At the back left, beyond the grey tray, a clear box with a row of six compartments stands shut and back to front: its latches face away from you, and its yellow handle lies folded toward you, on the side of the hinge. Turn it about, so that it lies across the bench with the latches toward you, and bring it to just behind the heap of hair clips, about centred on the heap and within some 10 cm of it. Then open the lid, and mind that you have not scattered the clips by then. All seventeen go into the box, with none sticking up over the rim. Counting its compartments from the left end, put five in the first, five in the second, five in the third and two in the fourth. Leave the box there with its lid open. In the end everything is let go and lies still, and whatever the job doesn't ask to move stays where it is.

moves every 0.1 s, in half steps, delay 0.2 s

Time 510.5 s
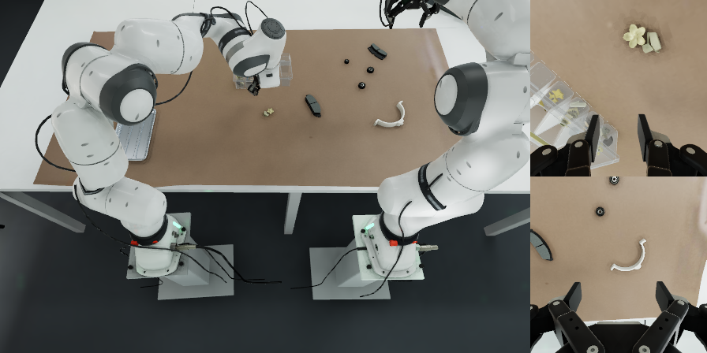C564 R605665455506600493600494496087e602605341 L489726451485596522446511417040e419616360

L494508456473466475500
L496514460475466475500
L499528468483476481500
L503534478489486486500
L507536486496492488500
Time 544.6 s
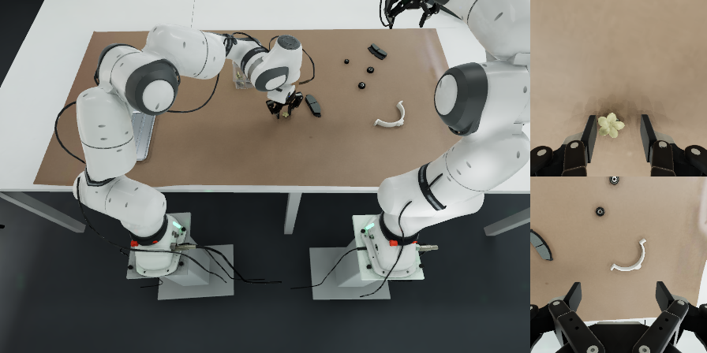C564 R605665455506600493600494496087e602605341 L514745436499600501405500468046e427627373

L506504504
hold
hold
L496496498
L496496498
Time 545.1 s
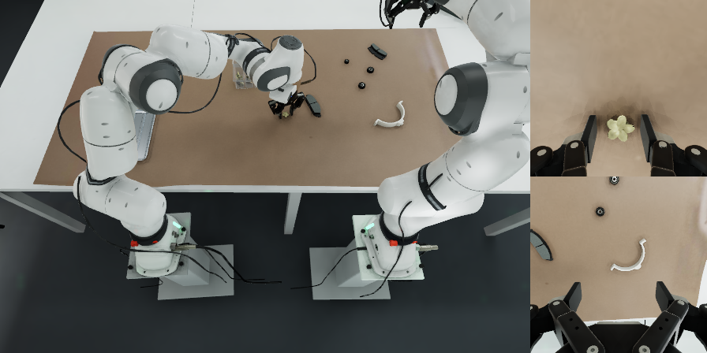C564 R605665455506600493600494496087e602605341 L516746437500600500405500468046e428628375

L496496498
L496496498
L496496498
L496496498
L496496498
L496496498
L496496498498500500460
L496496498498500500460
L496498498498500500460
L494500496498500500472
L496500496498500500478
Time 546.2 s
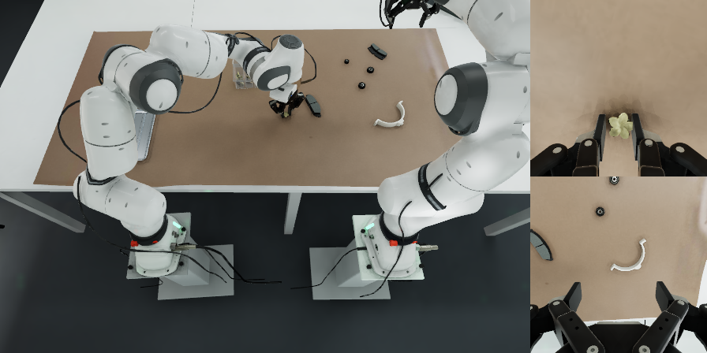C564 R605665455506600493600494496087e602605341 L516746437500600500405500468025e428628375

L496500496498500500478
L496500496498500500478
L496500496
L496500496
L496500496
L496500496
L496462496
L496424496498498500490
L498404496500482500490
L498394496500466498490
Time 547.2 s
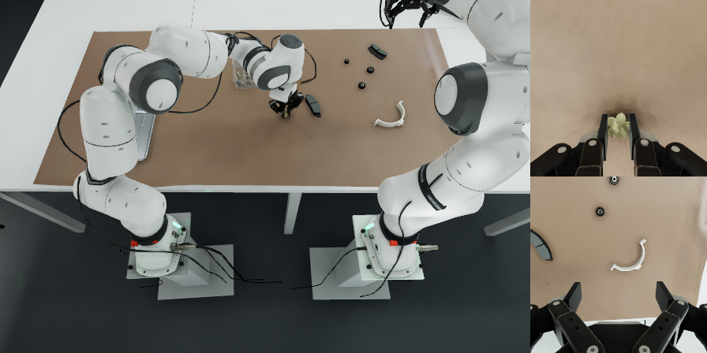C564 R605665455506600493600494496087e602605341 L516745437499600500405499468022e428628375

L496400494500452498490
L494410494500446498490
L494426494500444498490
L494438496500444498490
L492446498500444498490
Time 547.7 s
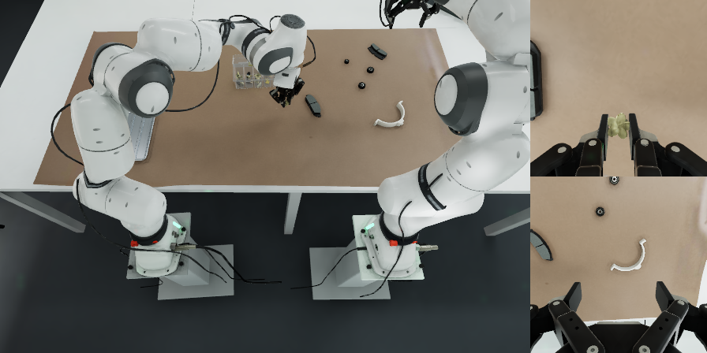C564 R605665455506600493600494496087e602605341 L516729438499600500415499447022e425623370

L490448502500444498490
L488446504500444498490
L490444502500442498490
L490444502500442498490
L492444500502444498490
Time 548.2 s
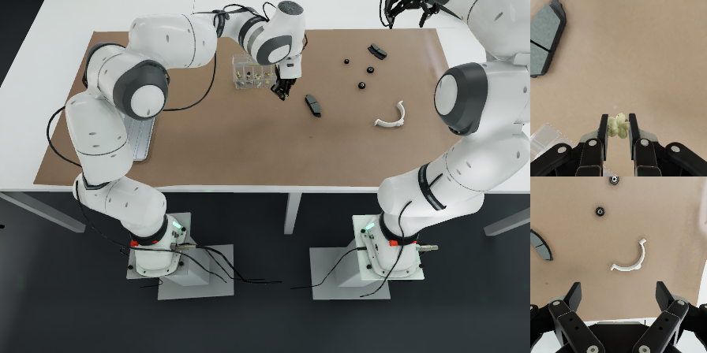C564 R605665455506600493600494496087e602605341 L514720439499600499439499421022e424621367

L492444500502444498490
L492444500502444496490
L490444500500444496490
L490444500500444496490
L490444500500442498490
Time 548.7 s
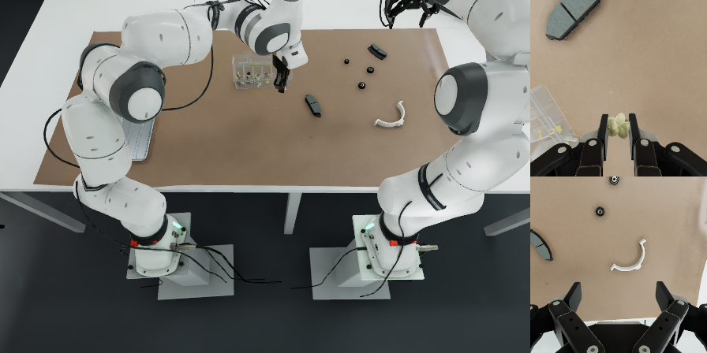C564 R605665455506600493600494496087e602605341 L512712441499600500471500404022e423619364

L490446500500442498490
L496458498500460498490
L500472494500478496490
L502484492500490496490
L504490492500494496490
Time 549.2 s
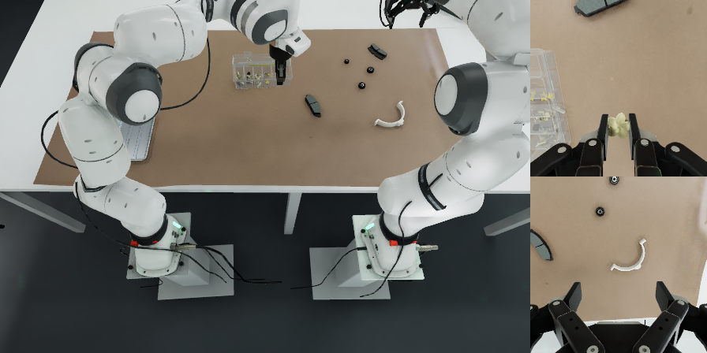C564 R605665455506600493600494496087e602605341 L509704442499600500502500400022e422618362

L502490492
L504490492
L504490492
L504490492
L504490492
L504490492
L502492494
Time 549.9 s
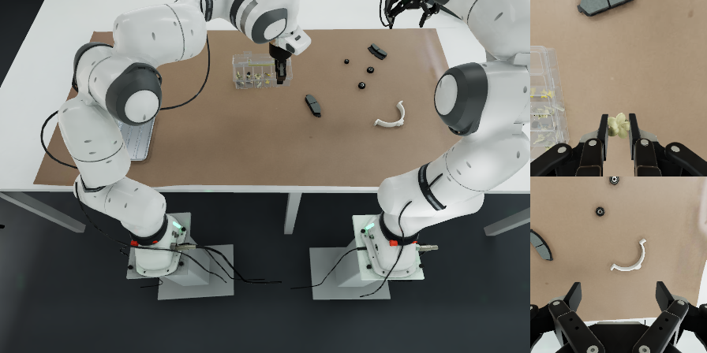C564 R605665455506600493600494496087e602605341 L509704442499600500505500400022e422618362

L500494494
L498498496
L498502496
L496504496
L496504496
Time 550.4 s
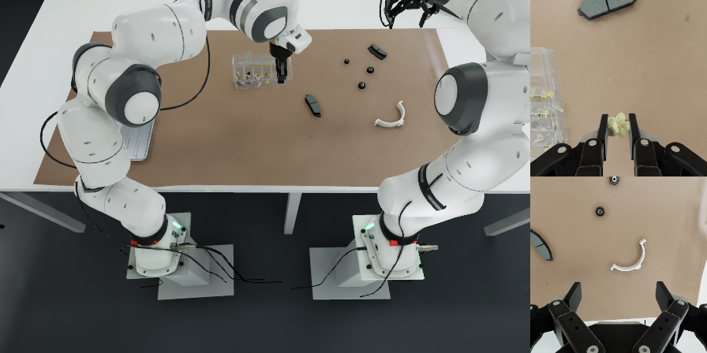C564 R605665455506600493600494496087e602605341 L510702442500600500506500400022e422617361

L496504498
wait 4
L490510510500516500490
L481518525500534500490
L473526539500548500490
L470532549502554498490
L470536555500556498490
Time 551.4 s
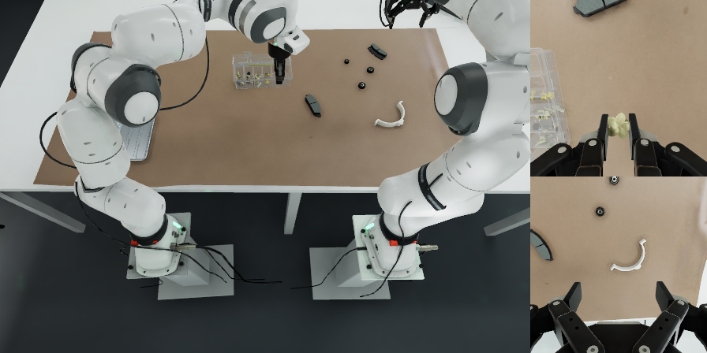C564 R605665455506600493600494496087e602605341 L508703442499600499498499400022e422617361

L472538557500558498490
L476540559500560500490
L478542559500560500490
L480544561500560500490
L480544565502560500490
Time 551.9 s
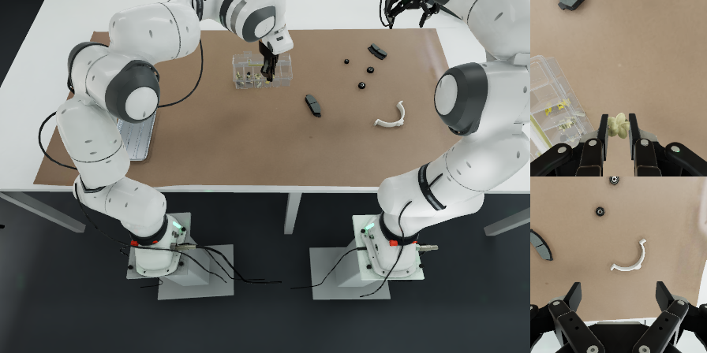C564 R605665455506600493600494496087e602605341 L501707449500600499465499406022e420618363

L481544567502560500490
L481542569502560500490
L483538569502562500490
L487536573502562500490
L491532572502562500490
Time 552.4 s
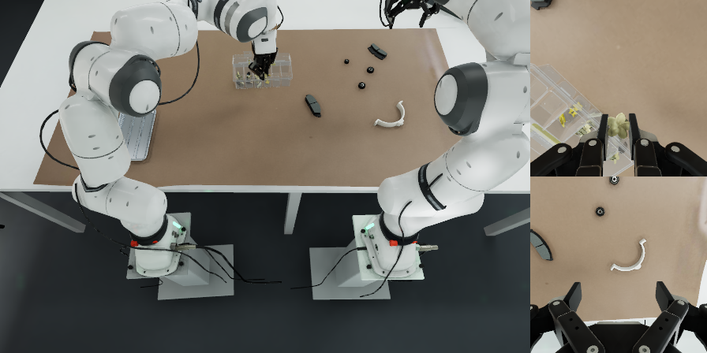C564 R605665455506600493600494496087e602605341 L495713456500600499434499425022e419620367

L495528572502560498490
L497526572500560498490
L497524574500560498490
L497524574500560500490
L497524574500560500490
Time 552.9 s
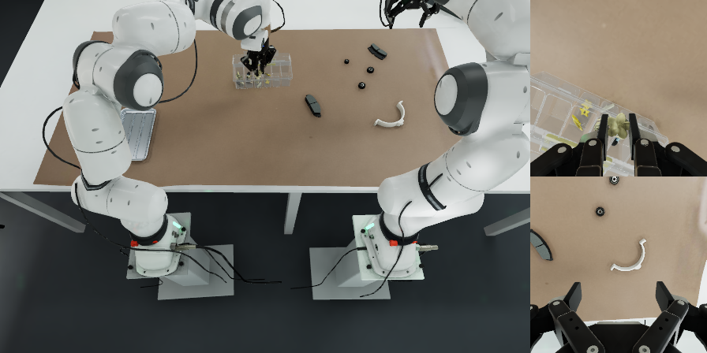C564 R605665455506600493600494496087e602605341 L491717464500600500412500453022e418623373

L498528566500558500490
L496530560498558500490
L498538552498542500490
L498540544498526500490
L499540538498514500490
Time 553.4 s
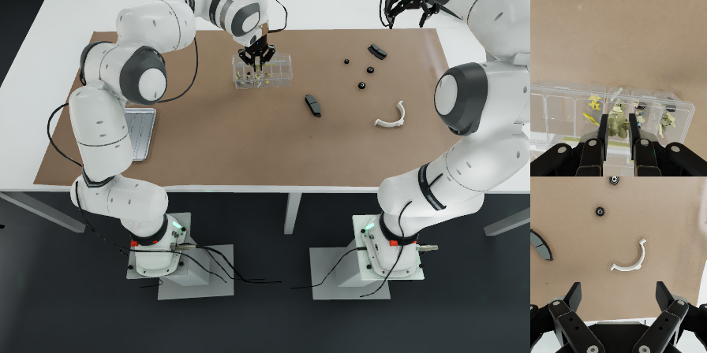C564 R605665455506600493600494496087e602605341 L489721473500600501401500486022e418627378

L501532532498508500490
L503528530500506500490
L503526530
L505528530
L505530530
